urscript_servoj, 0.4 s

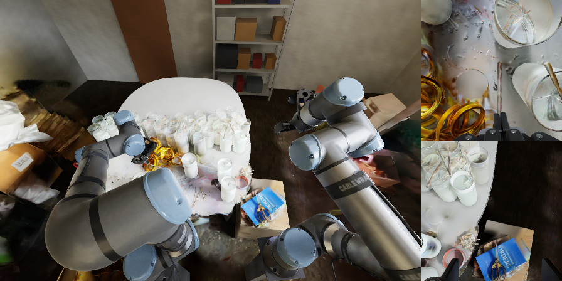R joints -71 -54 -112 -78 82 15, 376 -329 419, 45 1 -89, 2 -100 0, 88. L joints -64 -86 -116 -68 90 146, 446 345 189, 1 0 -100, -87 50 -1, 4. Camera -109 21 925, 68 -3 -73, -7 -100 -2
servoj([-1.2472, -0.9469, -1.9565, -1.3603, 1.4317, 0.2662]) # right
rq_move(0) # right
servoj([-1.1194, -1.4931, -2.0293, -1.1819, 1.5731, 2.5437]) # left
rq_move(243) # left

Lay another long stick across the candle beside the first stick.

servoj([-1.1550, -1.4543, -2.0398, -1.2188, 1.5741, 2.5780]) # left
rq_move(254) # left
